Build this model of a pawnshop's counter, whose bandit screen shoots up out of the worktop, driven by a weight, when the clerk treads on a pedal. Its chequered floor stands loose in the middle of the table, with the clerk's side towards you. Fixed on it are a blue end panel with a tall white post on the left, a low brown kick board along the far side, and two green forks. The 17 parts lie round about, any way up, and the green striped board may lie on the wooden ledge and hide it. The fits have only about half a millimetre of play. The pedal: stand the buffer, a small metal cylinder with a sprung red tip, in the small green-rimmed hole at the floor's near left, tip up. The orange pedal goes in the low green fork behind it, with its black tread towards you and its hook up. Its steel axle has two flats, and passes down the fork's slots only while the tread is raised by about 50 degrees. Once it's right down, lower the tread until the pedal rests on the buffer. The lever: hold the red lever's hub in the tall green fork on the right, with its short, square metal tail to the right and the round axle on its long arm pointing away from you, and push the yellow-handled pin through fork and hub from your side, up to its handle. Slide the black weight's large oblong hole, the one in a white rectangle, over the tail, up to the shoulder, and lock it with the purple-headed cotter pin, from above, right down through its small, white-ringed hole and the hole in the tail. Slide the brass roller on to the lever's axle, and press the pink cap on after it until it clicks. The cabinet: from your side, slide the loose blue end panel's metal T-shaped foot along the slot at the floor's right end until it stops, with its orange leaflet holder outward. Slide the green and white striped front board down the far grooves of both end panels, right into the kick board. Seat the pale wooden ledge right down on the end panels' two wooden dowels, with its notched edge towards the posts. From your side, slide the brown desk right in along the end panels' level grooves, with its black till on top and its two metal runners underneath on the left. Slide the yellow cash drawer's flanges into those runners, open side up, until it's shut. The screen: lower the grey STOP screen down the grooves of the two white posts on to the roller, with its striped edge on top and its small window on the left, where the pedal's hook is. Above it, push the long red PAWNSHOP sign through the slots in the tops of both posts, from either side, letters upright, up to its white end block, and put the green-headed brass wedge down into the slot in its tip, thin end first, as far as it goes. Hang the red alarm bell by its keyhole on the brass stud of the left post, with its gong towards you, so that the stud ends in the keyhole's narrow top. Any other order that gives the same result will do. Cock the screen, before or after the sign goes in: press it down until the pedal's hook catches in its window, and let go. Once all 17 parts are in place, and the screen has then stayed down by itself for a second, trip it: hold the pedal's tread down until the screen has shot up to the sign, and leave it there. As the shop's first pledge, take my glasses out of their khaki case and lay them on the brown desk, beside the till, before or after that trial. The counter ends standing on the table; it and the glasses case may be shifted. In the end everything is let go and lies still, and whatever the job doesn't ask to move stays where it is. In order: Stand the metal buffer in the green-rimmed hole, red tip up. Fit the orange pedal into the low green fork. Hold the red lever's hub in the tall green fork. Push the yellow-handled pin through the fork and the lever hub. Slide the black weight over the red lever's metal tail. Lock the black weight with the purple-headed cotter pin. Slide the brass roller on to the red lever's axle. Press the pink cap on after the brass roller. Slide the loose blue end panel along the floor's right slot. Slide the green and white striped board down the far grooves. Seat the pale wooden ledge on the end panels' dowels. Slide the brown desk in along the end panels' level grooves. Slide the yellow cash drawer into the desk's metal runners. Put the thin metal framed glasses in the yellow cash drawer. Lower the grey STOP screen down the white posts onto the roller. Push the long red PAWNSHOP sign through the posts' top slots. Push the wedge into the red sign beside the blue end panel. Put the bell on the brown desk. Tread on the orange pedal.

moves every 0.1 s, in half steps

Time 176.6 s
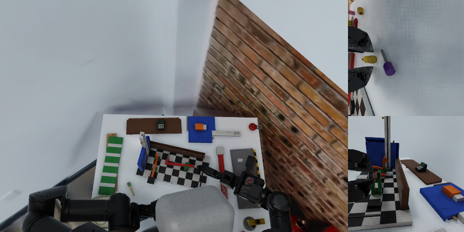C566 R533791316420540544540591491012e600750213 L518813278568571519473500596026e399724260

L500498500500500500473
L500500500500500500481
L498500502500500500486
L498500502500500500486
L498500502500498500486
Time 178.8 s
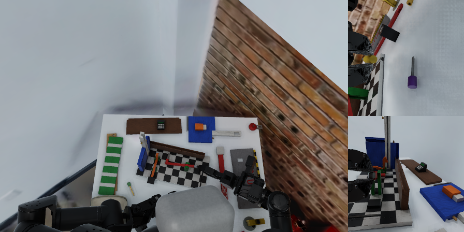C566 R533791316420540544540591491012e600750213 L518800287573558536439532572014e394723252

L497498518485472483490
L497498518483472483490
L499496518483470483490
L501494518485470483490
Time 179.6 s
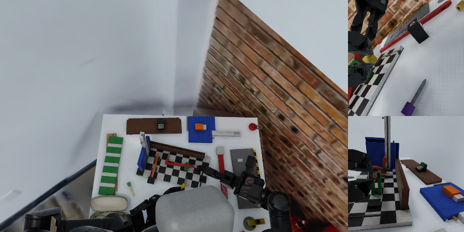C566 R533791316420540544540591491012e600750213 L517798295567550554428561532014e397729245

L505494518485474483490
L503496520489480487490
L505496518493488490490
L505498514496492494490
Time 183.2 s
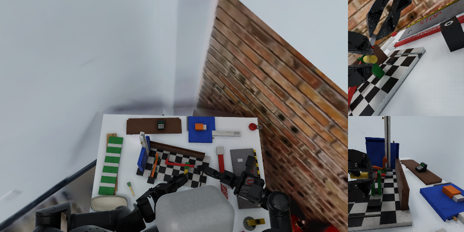C566 R533791316420540544540591491012e600750213 L520796311563549561430570515014e403735249

L503500512
L503500510
L500500506
hold
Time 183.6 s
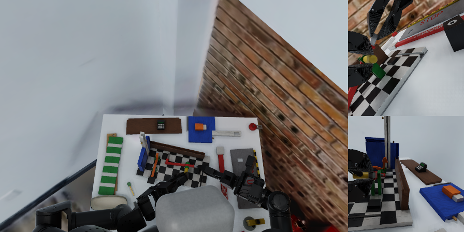C566 R533791316420540544540591491012e600750213 L520796312563549560430570515014e403735250

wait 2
R500500500500500500514 L500500502500500500514
R500500500500500500513 L500500502500500500512
R500500500500500500511 L500500502500500500510
R500500502500500500505
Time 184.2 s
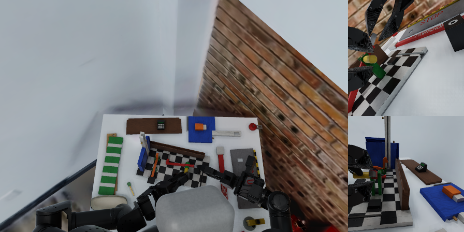C566 R533791316420540544540591491023e600750213 L520796312563549560430570515024e403735250

hold
hold
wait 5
R510494493 L491494493
R521488488 L485488485
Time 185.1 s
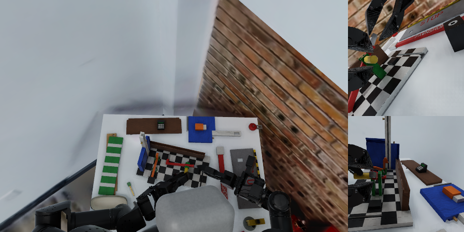C566 R534790315419540544540591491024e601750212 L520796312563549560431570515025e402733249

R533484480500500496500 L464478479496498502500
R538480471499498490500 L450474476494498506500
R530478468501494484500 L439470482491496511500
R522480468503492482500 L433470489489496515500
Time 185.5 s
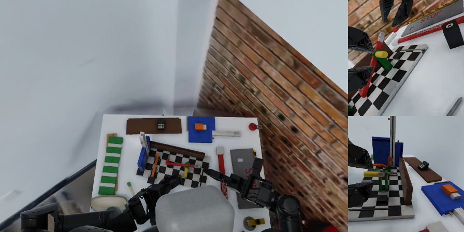C566 R540786310422546542547588492024e606746209 L510791308559556559426567510025e395725247

R514482473503494484500 L444470498493496513500
R508486473501494482500 L442472506491496513500
R504486472500492478500 L434474509487494517500
R502484472502490478500 L429468517489492519500
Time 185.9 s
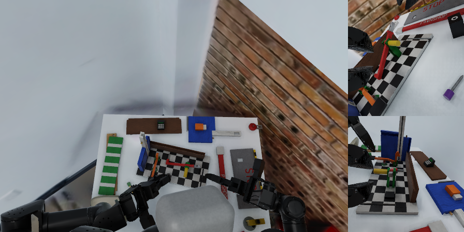C566 R541784304427557538560580495024e610743207 L497787308550567555419559501025e388714246

R500486472502490478532 L433466515489492515500
R500490472502492476532 L431468515489492513500
R498492468500492476525 L429468517489492513500
R498496466500490478510 L429468517489492511500
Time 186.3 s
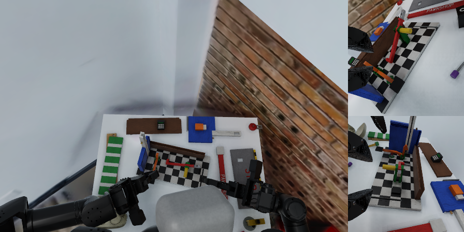C566 R542782298436569534573568499054e614740206 L484782310540576550415551491025e384701244

R498500466500490478500 L429466519491490509500
R498502466500490478500 L427468517491490509500
R496504466500490478500 L429468515491490509500
R498506468500490478500 L427468517492488507500
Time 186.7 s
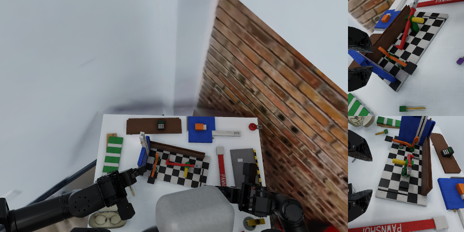C566 R542783292446579531583555504056e617738207 L470776312533582546413546481025e381689239

R496506466500490478500 L427468517492488505500
R498508468502490478500 L427470517492488503500
R496512468502488478500 L423470522494488502500
R498514470500490476500 L423472518494488500500
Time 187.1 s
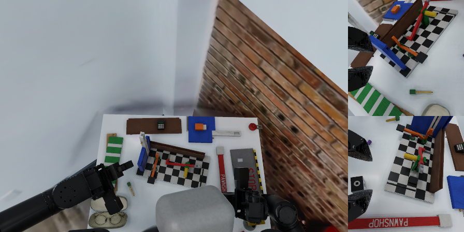C566 R543786286459587528591540510056e619737209 L457771314530586542415544471025e381679233

R496514472500490478500 L423472518494488498500e506442471
R494516472500490478500 L421472518494488498500e508444473
R496520472502490478500 L421474516496488500500
R494522470502488478500 L423474516496488496500
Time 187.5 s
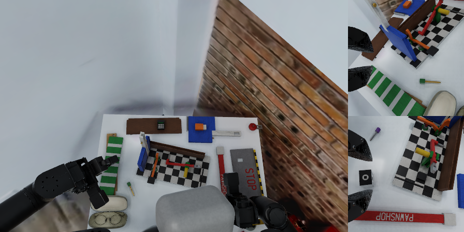C566 R543790281471592526595526516056e619738212 L444766317529587541418544464025e382670228

R496522472500490478500e508502531 L429476513496488494500
R494518476501490482500e513498535 L433478515498490496500
R497512482501492488500 L457486509500494498500
R495514486499494490500 L465488509500494498500
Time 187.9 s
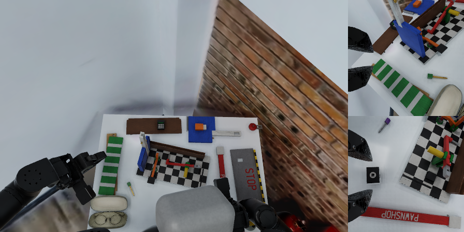C566 R543794276483595525597512522056e620738217 L433762319530586541423547458025e383665224

R497518490499496488500e502504524 L470490504
R495518492501496490500e506500528 L468490506500496500500
R499514492501496490500 L474492506498496498500
R499512492499496492500 L480494503
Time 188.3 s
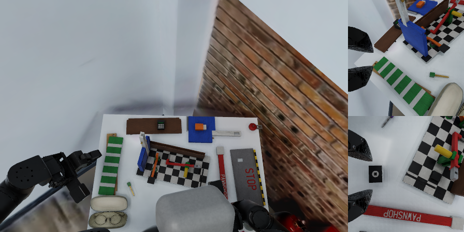C566 R543797274489596525597504525056e620739221 L428760320531586540424548455025e383664223

R496512496e505496518 L486496503
R498512498502498498500e511492519 L494498500
R502512498502498496500 L496498500
R500512498
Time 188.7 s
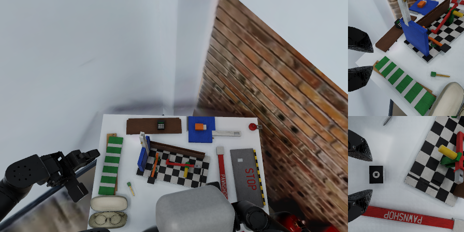C566 R543800274491596525597502526056e621739223 L427760320531586540425548455025e383664223

R498512500500500496500
R498506500e503498516
Re507494516
hold
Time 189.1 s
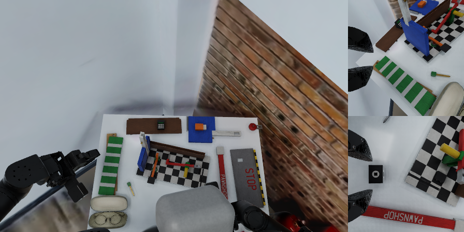C566 R543801274493597525597500526056e621739225 L427760320531586540425548455025e383664223

hold
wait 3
R498514502
R496526504
R498522500
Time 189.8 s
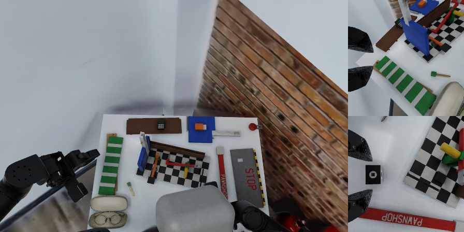C566 R542803275493596525597500526056e621739225 L427760320530586540425548455025e383664223

R498518500498498500500e505496510
R496520502e507496512
R500520506
R500518502
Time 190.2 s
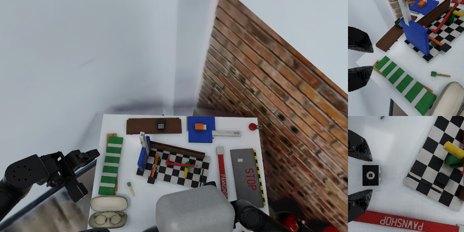C566 R542807275492597525596501527056e621739227 L427760320530586540425548455025e383664223

R498516502
R498510500
R498508500
R498510502e505496508
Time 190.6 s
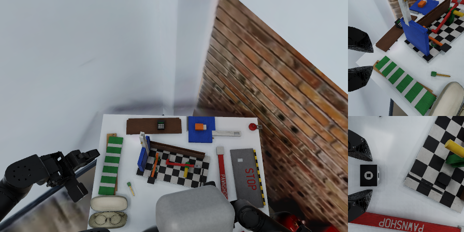C566 R541809276492597525596501527056e620739227 L427760320530586540425548455025e383664223

R498514504e505496508
R502510502
R502504500
hold
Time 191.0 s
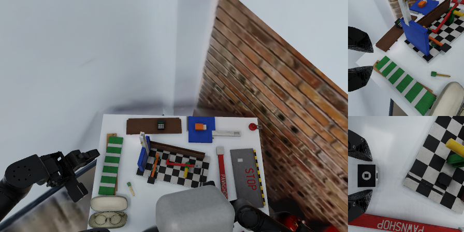C566 R541810276492597525596501527056e621739228 L427760320530586540425548455025e383664223

hold
R500500500500500500460
R500500500500500500460
R500502500500500500460
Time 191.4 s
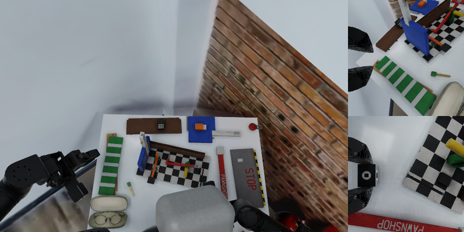C566 R541810276492597525596501527040e621739228 L427760320530586540425548455025e383664223

R500502500500500500461
R500500498500500500461
R500500498500500500461
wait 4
R500490500
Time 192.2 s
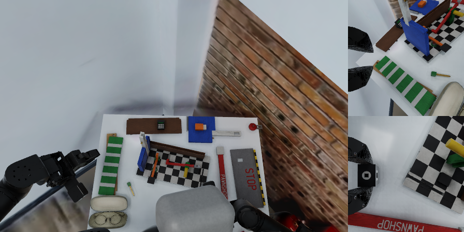C566 R542810276492597525596501527040e621739228 L427760320530586540425548455025e383664223

R500478500
R498462506500496504490
R499454516502492506490
R502454528503484508490
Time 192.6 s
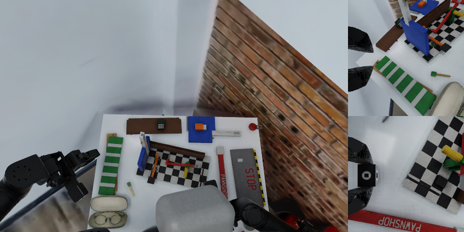C566 R541804276488597523595504532040e624736231 L427760320530586540425548455025e383664223

R500456534503478512490
R503462546505474516490e540450549
R504468550503470518490e538448547
R508472552503468516490
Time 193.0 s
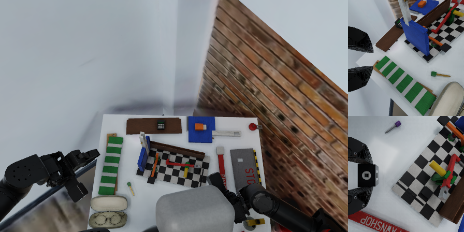C566 R541798281472594518585515551040e630728238 L427760320530586540425548455025e383664223

R506472554505470518490
R506472554505470518490
R508472550503468516490
R506472552503468512490
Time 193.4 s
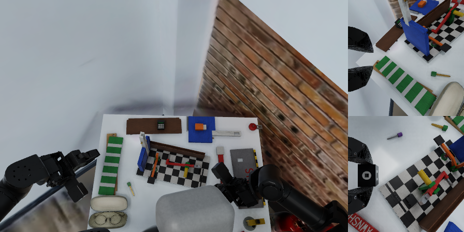C566 R541793288457590509567525570040e632723245 L427760320530586540425548455025e383664223

R506470554503470508490
R500470556502468502490
R498472554504466496490e482478586
R496470552503464492490e481466594
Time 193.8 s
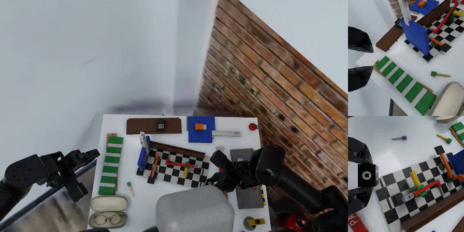C566 R542789297456590498549525584040e629721258 L427760320530586540425548455025e383664223

R502472550503464488490
R500472552503464488490
R498474548503464486490
R501478546503470480490
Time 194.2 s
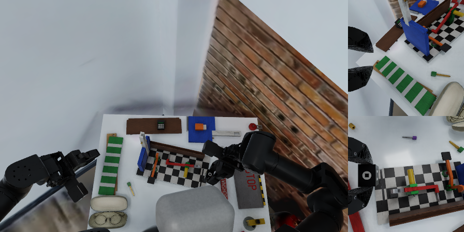C566 R543785304465593489531522593040e625714272 L427760320530586540425548455025e383664223

R503480544504474476490e456428587
R503482544506478471490e442430586
R507482546505482466490
R503488536505486464490
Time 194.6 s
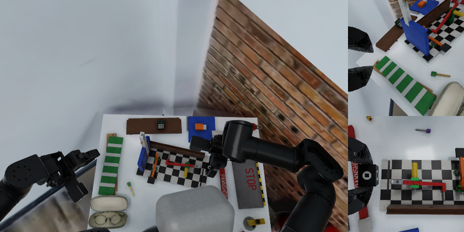C566 R544783311486598486520516597040e614701289 L427760320530586540425548455025e383664223

R504494532507490463490
R508502523509498463490
R505508514511502465490
R499510508508504473490
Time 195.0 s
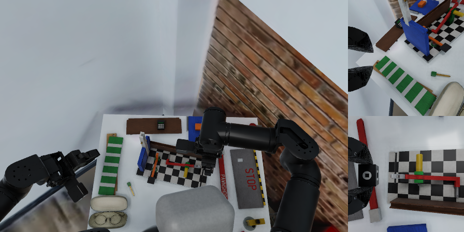C566 R544785314513599492520505598040e593687302 L427760320530586540425548455025e383664223

R495510508507504481490e435468519
R494508506505502486490e447466514
R501502508503500490490
R497500508
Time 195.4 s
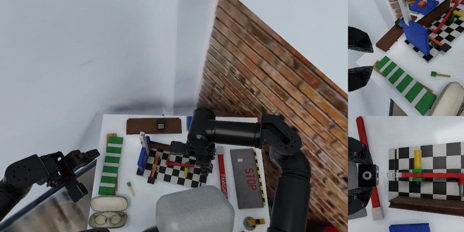C566 R543786314521597494521501598040e584683304 L427760320530586540425548455025e383664223

R490502505e476470504
R486504505e470462504
R499498508504500496490
R500498506
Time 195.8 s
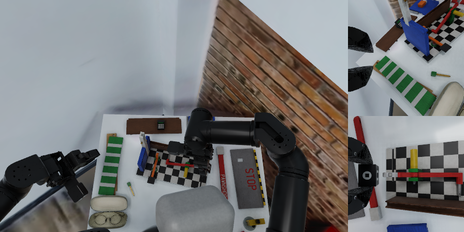C566 R542788315522597494522501598040e580679305 L427760320530586540425548455025e383664223

R498498504
R498496504
R498496504
R498496504
R498496504
R498496504
R498496504
R498496502
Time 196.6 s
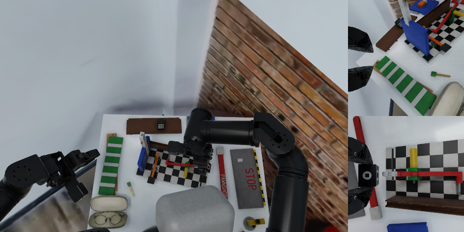C566 R541787315522597495522500598040e579678305 L427760320530586540425548455025e383664223

R500498502
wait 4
R494502498
R488504497
R488504495
R492504497e482476499
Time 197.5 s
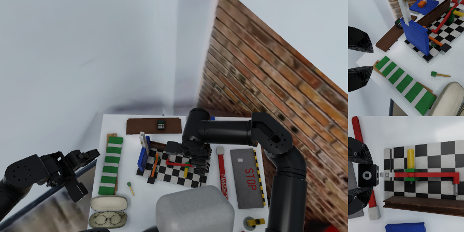C566 R539788315522597495522500598040e578678305 L427760320530586540425548455025e383664223

R496504498e480472499
R502500502
hold
R498502498
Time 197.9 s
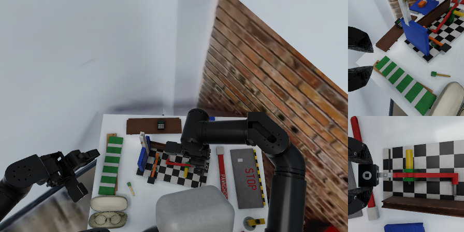C566 R539788315522597495522500598040e576675305 L427760320530586540425548455025e383664223

R498502500
R494504500
R492506501e484492499
R494506498e486492499
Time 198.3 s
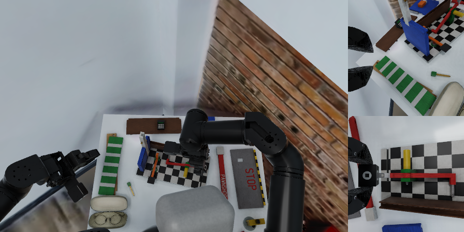C566 R538789315522597495522500598040e574675305 L427760320530586540425548455025e383664223

hold
hold
hold
hold
R494502502
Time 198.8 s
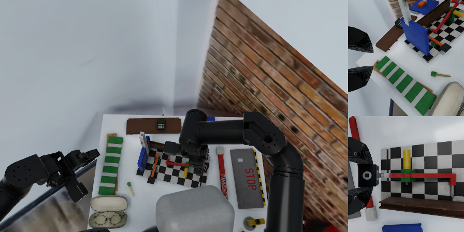C566 R538789315522597495522500598040e574674305 L427760320530586540425548455025e383664223

R488506503
R484508503
R482508503
R484508503
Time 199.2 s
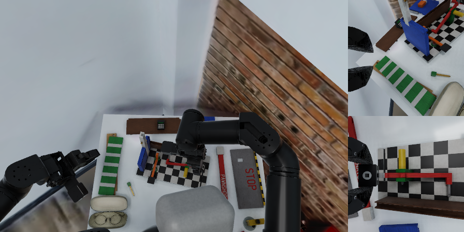C566 R535790316523597495522500598040e570675305 L427760320530586540425548455025e383664223

R486508503
R486506503
R486506501502502500490
R488506501
